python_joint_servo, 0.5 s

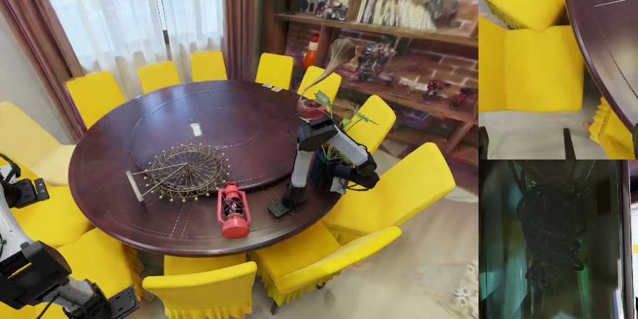R joints -129 89 53 -78 -53 67, -8 -621 137, 78 -31 -55, 43 90 10, 72. L joints 13 76 99 -84 5 11, 270 449 330, 50 3 -86, 3 -100 -2, 98. Camera -424 159 861, 63 -42 -65, -56 -83 0
right.servo_j([-2.257, 1.558, 0.921, -1.360, -0.920, 1.172])
right.gripper.move(0.072)
left.servo_j([0.231, 1.323, 1.733, -1.465, 0.089, 0.186])
left.gripper.move(0.098)

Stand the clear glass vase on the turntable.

right.servo_j([-2.211, 1.472, 1.171, -1.598, -1.062, 1.202])
right.gripper.move(0.031)
